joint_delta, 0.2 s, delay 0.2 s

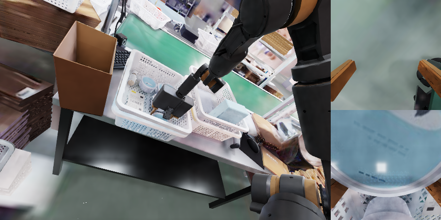R joints 72 97 44 105 66 49 145, 553 -518 59, 7 1 -100, 67 74 6, 70. L joints -83 -90 106 -103 18 47 -21, 269 410 -401, 21 -1 -98, 0 -100 1, 72. Base. Head -49 54. Camera 330 -29 509, 33 -73 -60, -58 -66 48

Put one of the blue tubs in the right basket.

R503500509505500491469502 B500500500 E501500
